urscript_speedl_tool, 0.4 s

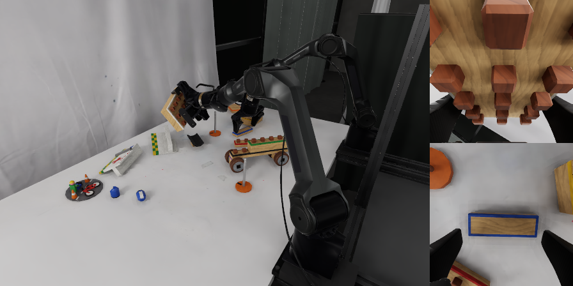R 127 456 1015, -17 97 20, 77 0 64, 99. L -118 321 926, -62 29 72, -53 -84 -11, 95. Camera 497, 0 47 88, 100 0 0

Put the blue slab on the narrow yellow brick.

speedl(in_tool([-0.004, -0.001, 0.025, 0.00, 0.00, 0.00]), a=5) # right
rq_move(0) # right
speedl(in_tool([0.000, 0.000, 0.000, 0.00, 0.00, 0.00]), a=5) # left
rq_move(115) # left
